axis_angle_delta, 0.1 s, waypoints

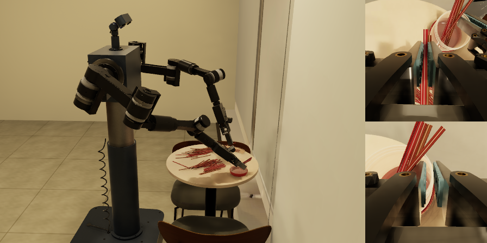R 646 -120 60, 71 29 -64, 38 -93 0, 9. L 582 -7 140, 36 -19 -91, -13 -98 15, 5. Camera 521 -1775 891, -10 93 -34, 99 11 0

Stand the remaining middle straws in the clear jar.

right position: -0.1 -0.1 -0.1; rotation: 0.10 0.98 0.16 0.5; gripper: 0.3
left position: 4.8 -5.0 3.0; rotation: 0.04 -0.72 -0.69 20.8; gripper: 0.0
